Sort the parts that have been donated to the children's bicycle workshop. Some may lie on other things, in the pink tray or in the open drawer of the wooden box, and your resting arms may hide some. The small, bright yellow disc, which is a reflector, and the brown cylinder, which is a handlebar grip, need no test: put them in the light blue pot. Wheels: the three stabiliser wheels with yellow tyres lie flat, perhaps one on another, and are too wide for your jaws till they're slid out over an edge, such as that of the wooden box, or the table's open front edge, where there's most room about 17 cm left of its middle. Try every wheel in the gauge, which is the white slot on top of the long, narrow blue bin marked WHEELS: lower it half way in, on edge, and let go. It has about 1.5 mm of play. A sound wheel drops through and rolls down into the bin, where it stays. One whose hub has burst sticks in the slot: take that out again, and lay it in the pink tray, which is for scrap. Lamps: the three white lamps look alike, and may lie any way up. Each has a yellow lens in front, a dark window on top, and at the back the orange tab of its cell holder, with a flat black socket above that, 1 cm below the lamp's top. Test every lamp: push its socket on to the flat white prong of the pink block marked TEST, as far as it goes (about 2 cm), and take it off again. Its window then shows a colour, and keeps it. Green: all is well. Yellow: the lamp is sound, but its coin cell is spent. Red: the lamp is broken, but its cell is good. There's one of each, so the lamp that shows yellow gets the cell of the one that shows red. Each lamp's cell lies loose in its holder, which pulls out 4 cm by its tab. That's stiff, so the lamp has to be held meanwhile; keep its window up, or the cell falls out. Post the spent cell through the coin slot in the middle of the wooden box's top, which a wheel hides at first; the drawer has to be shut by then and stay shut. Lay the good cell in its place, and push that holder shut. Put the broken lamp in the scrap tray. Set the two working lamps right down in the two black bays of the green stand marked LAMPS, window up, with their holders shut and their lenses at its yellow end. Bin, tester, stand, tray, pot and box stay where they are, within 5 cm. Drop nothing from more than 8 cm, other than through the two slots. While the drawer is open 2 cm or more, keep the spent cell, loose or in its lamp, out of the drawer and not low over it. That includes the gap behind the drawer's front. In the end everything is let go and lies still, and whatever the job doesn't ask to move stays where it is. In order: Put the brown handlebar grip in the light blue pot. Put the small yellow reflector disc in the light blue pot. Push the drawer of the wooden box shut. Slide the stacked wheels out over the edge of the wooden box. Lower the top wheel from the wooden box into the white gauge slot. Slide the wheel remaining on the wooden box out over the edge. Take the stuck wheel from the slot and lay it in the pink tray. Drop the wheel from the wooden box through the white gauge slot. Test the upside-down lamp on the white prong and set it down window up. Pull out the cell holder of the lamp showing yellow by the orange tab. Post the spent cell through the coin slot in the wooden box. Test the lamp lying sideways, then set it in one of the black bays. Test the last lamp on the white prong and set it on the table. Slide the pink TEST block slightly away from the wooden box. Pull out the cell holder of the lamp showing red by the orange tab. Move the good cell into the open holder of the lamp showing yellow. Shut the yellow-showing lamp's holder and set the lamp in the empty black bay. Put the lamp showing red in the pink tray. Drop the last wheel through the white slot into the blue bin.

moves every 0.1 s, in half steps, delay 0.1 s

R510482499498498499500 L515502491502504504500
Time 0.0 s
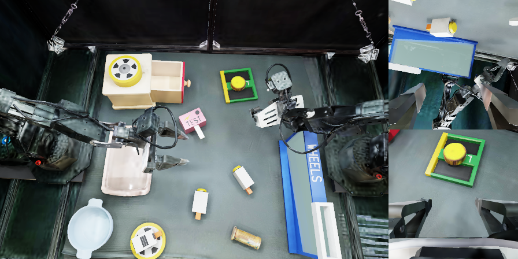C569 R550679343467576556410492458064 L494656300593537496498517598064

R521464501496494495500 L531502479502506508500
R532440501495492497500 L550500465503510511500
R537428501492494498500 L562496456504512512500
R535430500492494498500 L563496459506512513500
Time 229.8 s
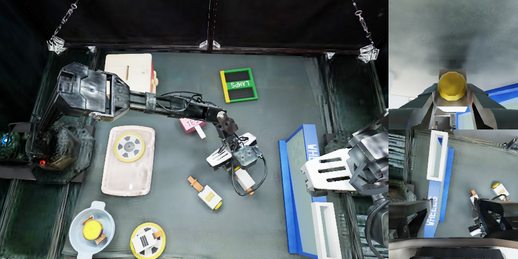C569 R560619271504598481600498509060 L534686288538572441584500554030

R451460545478526482500 L485426505512488503490
R467470531486518489500 L486448503512492503490
R465474530484518488500 L476470504516486508490
R460470532480522487500 L466484510522478514490
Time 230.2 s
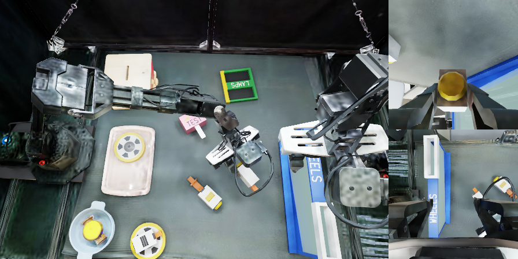C569 R553614278510595470599488496060 L533673288541575448580497559030

R453474546474530484500 L462480512528472515490
R452478548474532484500 L460482511531472514490
R452482543473532486500 L460486511532474513490
R453486542472532488500 L461488514532474513490
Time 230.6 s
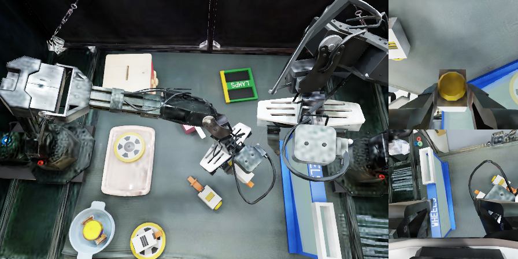C569 R545612285513588455595476482060 L527667289542585468568494573030

R453488542473530491500 L461486518534472514490
R454488545473530491500 L460488520533472515490
R452492543473532491500 L459488517533474515490
R452498543473532491500 L462486519533474515490
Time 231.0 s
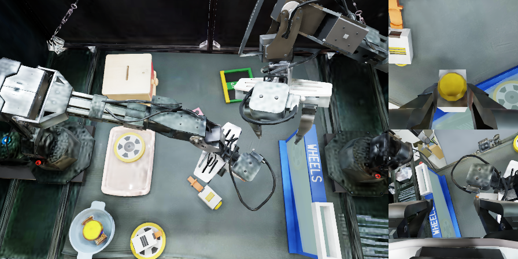C569 R537611293510578439588464468060 L521663291538592491554486583030

R454506545473532491500 L465482519534472514490
R452512543472532492500 L467478520534472514490
R453528542474532493500 L470478519534474514490
R457540539475532494500 L470478519532474513490
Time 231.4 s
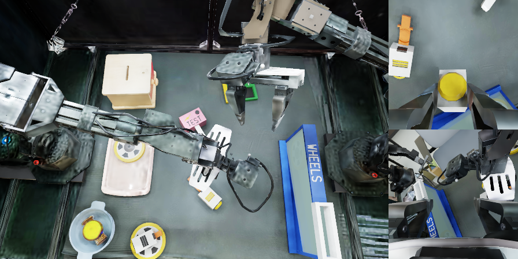C569 R529615300502566425577451459060 L514659293529595514540474588030

R472532527482522496500 L481488516524482510490
R479540522485518498500 L487496513520486510490
R480554518485518498500 L486502515520484510490
R478566521485520498500 L485508517522482511490
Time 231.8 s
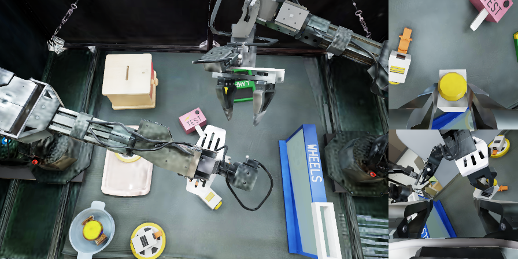C569 R523623305493558419569443454060 L509653294523593529531465589030

R476568523485520498500 L490514513519488511490
R478568524484520500500 L495516509515492509490
R478568524486520501500 L498518511514492508490
R488542516492512502500 L501522510510494506490
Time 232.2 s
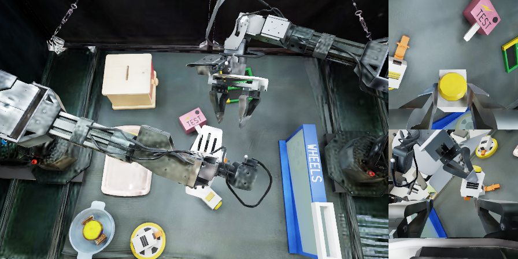C569 R518637309485550415562438452060 L506651295517591537525460588030

R488538512492512502500 L504524509509498505490
R486542508490512501500 L506524509507500504490
R485544509490512501500 L506526509506500506490
R490530508493510500500 L505526508506500506490
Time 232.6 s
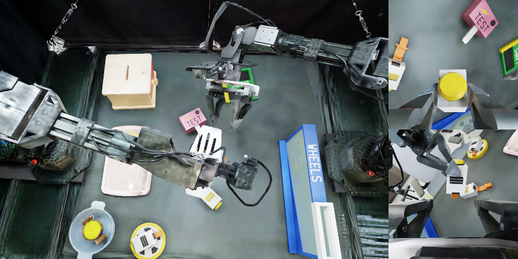C569 R515646311479546414557434451060 L506651295516591538524459588030

R490516496496506502500 L506524509507500504490
R492510486 L506526509507500504490
R494508480 L506526509506500506490
R496504476498500503500 L505526508506500506490
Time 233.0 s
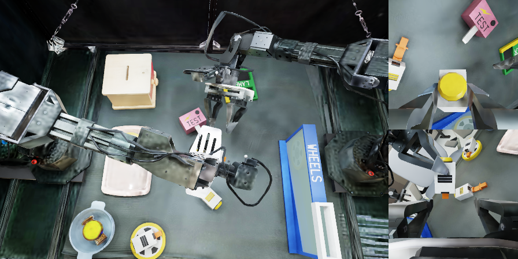C569 R514651312476544414555433450060 L506651295516591538524459588030

R496502479 L505524508506500506490
R498498485 L506524509507500504490
R499496486 L506524509507500504490
R499498483 L506526509506500506490
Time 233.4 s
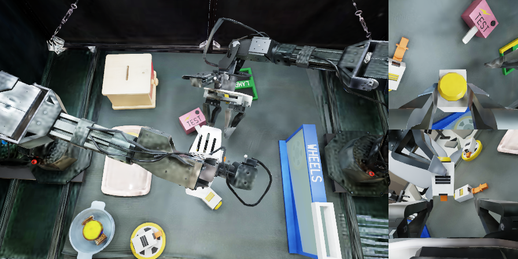C569 R513653309475544414554432450060 L506651295516591538524459588030

R497498482 L505526508506500506490
R498496480 L506524509507500504490
R499494486 L506524509507500504490
R501492491 L506526509507500504490
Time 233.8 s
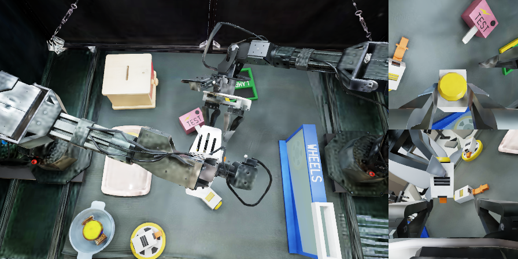C569 R512654307475544413554432450060 L506650295516591538524459588030

R501490494 L507526507506500506490
R501490494 L505526508506500506490
R501490494 L505526508506500506490
R501490494 L505526508506500506490
R501490494 L505526508506500506490
R501490494 L506526509507500504490
R501490494 L506526509506500506490
R502490497 L506526509507500504490
